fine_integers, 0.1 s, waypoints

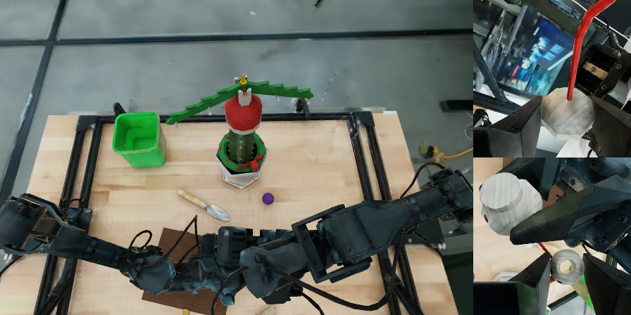R -82 -30 268, 14 53 -84, 0 84 54, 25. L -124 -55 242, 7 -98 19, 45 20 87, 34. Camera -149 -7 843, 40 -2 -91, -3 -100 1
-8212,-2992,26761,619,28856,8371,2464,-12415,-5456,24246,13392,3804,-3346,3359

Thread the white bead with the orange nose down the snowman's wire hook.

-7907,-3086,25876,319,28132,9207,1346,-12415,-5456,24246,13342,3846,-3323,2158
